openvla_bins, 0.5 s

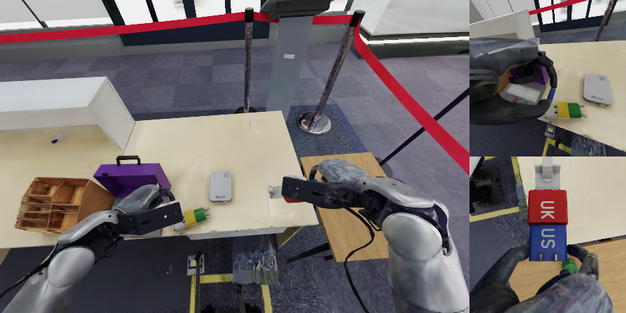R 209 87 455, -5 54 84, 11 -83 55, 44, tips 72 91 130, 62 147 131, 38 110 68, 21 117 74, -1 120 70. L -178 149 488, 49 48 73, 4 82 -57, 25, tips 54 -108 131, 42 -144 136, 17 -116 74, -1 -125 83, -22 -128 77. Camera 638, -3 -58 -82

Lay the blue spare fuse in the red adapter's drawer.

84 136 136 128 100 133 74 128 128 128 128 128 128 128 128 128 128 128 128 128 128 128 154 118 120 129 144 114 44 128 128 128 128 128 128 128 128 128 128 128 128 128 128 128
